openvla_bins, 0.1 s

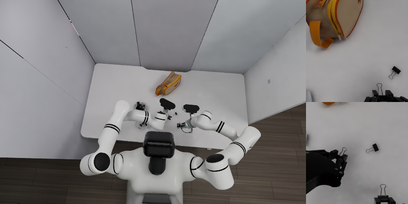R 185 169 1204, -23 26 94, 97 8 22, 18. L 92 89 1243, 17 -1 98, 88 44 -15, 18. Camera 1276, 0 -32 -95

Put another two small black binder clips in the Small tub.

128 128 128 128 128 128 0 116 133 127 124 131 128 0
